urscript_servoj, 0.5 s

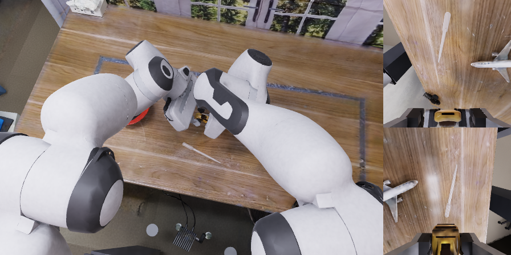R joints 20 25 1 -111 29 123 146, 521 19 158, -29 33 -90, -94 8 34, 25. L joints -4 25 -3 -115 -50 113 -25, 527 56 169, -29 -69 -67, 94 -7 -33, 44. Camera 166 11 1022, 35 7 -94, 19 -98 0
servoj([0.3524, 0.4434, 0.0217, -1.9375, 0.5021, 2.1470, 2.5410]) # right
rq_move(173) # right
servoj([-0.0778, 0.4303, -0.0582, -2.0028, -0.8666, 1.9729, -0.4370]) # left
rq_move(112) # left

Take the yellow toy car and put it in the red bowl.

rq_move(190) # right
servoj([-0.0815, 0.4434, -0.0578, -1.9922, -0.8678, 1.9759, -0.4392]) # left
rq_move(127) # left
